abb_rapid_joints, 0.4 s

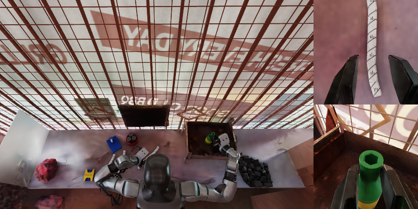R joints -6 -68 -33 5 51 30 54, 314 -312 223, 83 46 -32, 48 -88 -1, 22. L joints -29 74 -19 -44 -91 66 21, 201 113 62, 35 -39 -86, -73 -68 1, 36. Camera -89 0 1191, 54 3 -84, 4 -100 -2
T_ROB_R: MoveAbsJ [-6.4,-68.1,-33.2,5.5,51.2,29.9,54.1], vmax, fine, tool0;
T_ROB_R: g_MoveTo 22.2;
T_ROB_L: MoveAbsJ [-28.9,73.6,-19.3,-43.6,-91.5,65.6,21.0], vmax, fine, tool0;
T_ROB_L: g_MoveTo 36.3;

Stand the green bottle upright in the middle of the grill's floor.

T_ROB_R: MoveAbsJ [-6.4,-67.3,-32.3,5.6,50.8,28.9,54.0], vmax, fine, tool0;
T_ROB_R: g_MoveTo 47.0;
T_ROB_L: g_MoveTo 35.5;
